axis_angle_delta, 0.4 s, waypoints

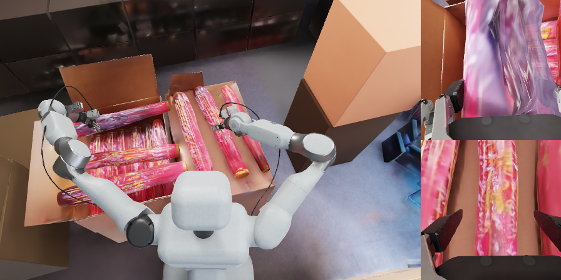R 608 -76 862, 49 21 -85, 39 -92 0, 99. L 593 562 899, 35 -37 -86, -92 -33 -24, 76. Camera -170 -32 2023, 51 1 -86, 1 -100 -1

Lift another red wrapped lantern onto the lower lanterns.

right position: 4.9 2.2 -8.5; gripper: 10.0
left gripper: 3.5
